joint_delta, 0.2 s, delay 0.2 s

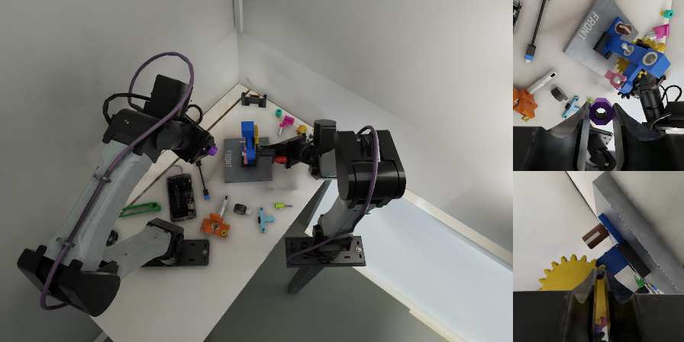R joints 1 91 21 32 -45 90, 294 -56 64, 54 71 -45, -63 -1 -78, 8. L joints -22 56 64 -65 -2 -68, 200 96 220, 53 -17 -83, 58 -64 50, 23. Camera -192 -8 837, 47 -2 -88, -2 -100 1

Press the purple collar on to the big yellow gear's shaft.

R499503502495490496492 L515444335686556305487
